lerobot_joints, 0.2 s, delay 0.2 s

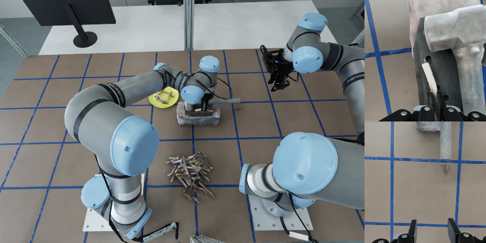R joints 73 -101 107 -97 -87 -110, 438 -351 286, 1 3 -100, 100 6 1, 42. L joints -123 -109 -99 -61 89 -114, 420 -55 139, 0 0 -100, 98 -18 0, 8. Camera -130 40 975, 49 2 -87, -1 -100 -3
{"right_j1.pos": 73.1, "right_j2.pos": -101.3, "right_j3.pos": 107.2, "right_j4.pos": -96.9, "right_j5.pos": -87.5, "right_j6.pos": -110.0, "right_grip.pos": 48, "left_j1.pos": -122.7, "left_j2.pos": -108.6, "left_j3.pos": -99.5, "left_j4.pos": -60.8, "left_j5.pos": 89.4, "left_j6.pos": -114.1, "left_grip.pos": 9}

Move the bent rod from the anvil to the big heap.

{"right_j1.pos": 73.1, "right_j2.pos": -101.3, "right_j3.pos": 107.2, "right_j4.pos": -96.9, "right_j5.pos": -87.5, "right_j6.pos": -110.0, "right_grip.pos": 48, "left_j1.pos": -126.6, "left_j2.pos": -96.7, "left_j3.pos": -101.8, "left_j4.pos": -70.7, "left_j5.pos": 89.8, "left_j6.pos": -93.2, "left_grip.pos": 0}
